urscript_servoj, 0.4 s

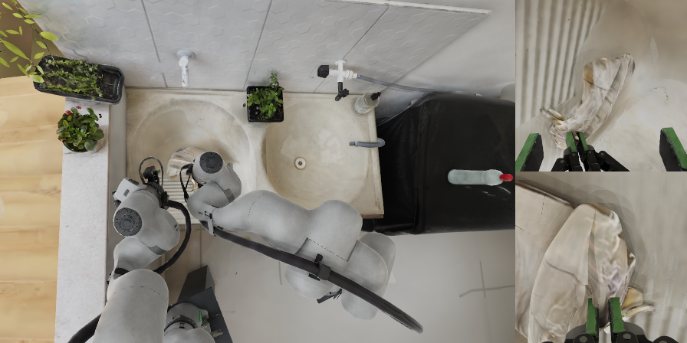R joints 45 36 -8 -116 25 156 126, 493 61 -1, 3 14 -99, -95 31 2, 12. L joints 13 5 -27 -149 -30 172 -68, 506 192 123, 31 -19 -93, 94 -6 32, 91. Camera 351 62 1170, 7 -20 -98, -37 -92 16
servoj([0.7797, 0.6219, -0.1455, -2.0308, 0.4383, 2.7183, 2.1992]) # right
rq_move(221) # right
servoj([0.2192, 0.0796, -0.4771, -2.6019, -0.5218, 3.0081, -1.1876]) # left
rq_move(0) # left

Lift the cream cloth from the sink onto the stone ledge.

servoj([0.5991, 0.5658, -0.0681, -1.9595, 0.5529, 2.4375, 2.0836]) # right
rq_move(255) # right
